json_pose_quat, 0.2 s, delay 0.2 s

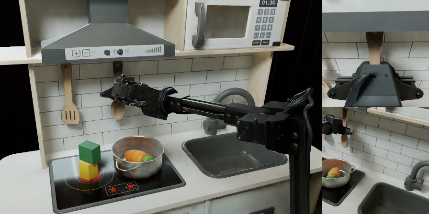R 474 122 158, 95 -5 -32, -6 -100 -3, 17. Camera -184 328 418, 83 -40 -39, -42 -90 4
{"arm": {"position": [0.474, 0.122, 0.158], "rotation": [0.007, 0.811, -0.031, 0.584], "gripper": 0.017}}

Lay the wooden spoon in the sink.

{"arm": {"position": [0.461, 0.121, 0.162], "rotation": [0.007, 0.808, -0.025, 0.588], "gripper": 0.000}}
